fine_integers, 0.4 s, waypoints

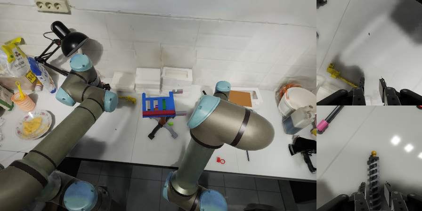R 473 -395 18, -22 -15 -96, -55 84 0, 35. L 476 288 248, 19 3 -98, -45 89 -6, 27. Camera -96 -38 1053, 56 2 -83, 6 -100 2
47350,-39483,1800,8261,-27582,1096,3506,47585,28771,24783,-6919,28649,-233,2732

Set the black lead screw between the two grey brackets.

47368,-39590,1698,8245,-27495,1051,35,47660,28831,24781,-6924,28617,-209,2752
